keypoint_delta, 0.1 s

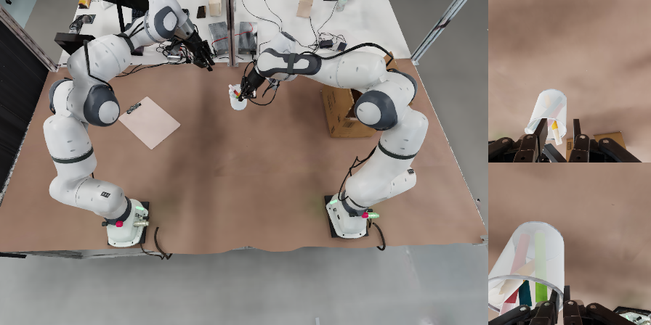R -6 946 769, -52 84 -18, 34 1 -94, 9. L -146 854 882, 48 87 -11, 22 0 98, 33. Camera 1211, 1 91 41, 100 -1 0

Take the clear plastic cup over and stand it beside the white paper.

R464511519498499498490498513 L522525498501498499506498507
